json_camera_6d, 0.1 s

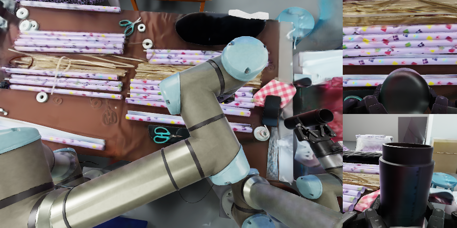R 617 24 658, -8 -85 51, 99 -11 -3, 66. L 139 -51 554, 5 15 99, 99 13 -7, 67. Camera 820, -5 -15 -99
{"right": {"position": [0.617, 0.024, 0.658], "rotation": [-0.084, -0.509, -0.857, 0.993, -0.112, -0.031], "gripper": 0.066}, "left": {"position": [0.139, -0.051, 0.554], "rotation": [0.137, -0.980, 0.142, 0.989, 0.128, -0.069], "gripper": 0.067}}

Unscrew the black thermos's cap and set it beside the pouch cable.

{"right": {"position": [0.617, 0.026, 0.675], "rotation": [-0.083, -0.509, -0.857, 0.993, -0.111, -0.030], "gripper": 0.025}, "left": {"position": [0.139, -0.051, 0.554], "rotation": [0.136, -0.980, 0.142, 0.989, 0.128, -0.069], "gripper": 0.027}}
